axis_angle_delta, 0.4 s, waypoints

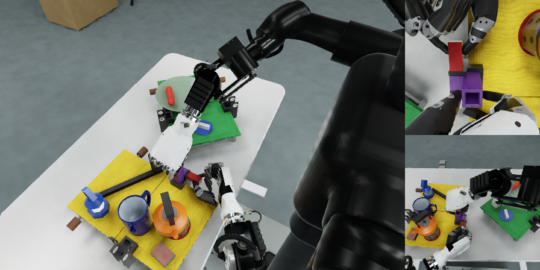R 375 95 71, -1 0 -100, 2 100 0, 23, tips -17 120 199, -18 162 214, -29 117 165, -49 121 160, -70 124 156. L 326 72 37, 92 -3 -38, -3 -100 0, 17, tips 20 110 206, 22 159 209, 30 114 157, 51 119 153, 72 124 149. Camera 112 398 697, 33 -55 -77, -86 -51 0

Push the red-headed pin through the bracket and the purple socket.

right position: -0.1 0.0 0.0; rotation: -0.26 -0.96 -0.05 0.6; gripper: 4.1; thumb: 0.0 -0.3 0.1; index: 0.0 0.5 0.0
left position: 0.1 0.1 0.1; rotation: -0.27 -0.96 -0.09 0.8; gripper: 4.2; thumb: 0.0 -0.7 0.1; index: -0.1 0.8 0.0; ring: 0.0 0.0 0.0
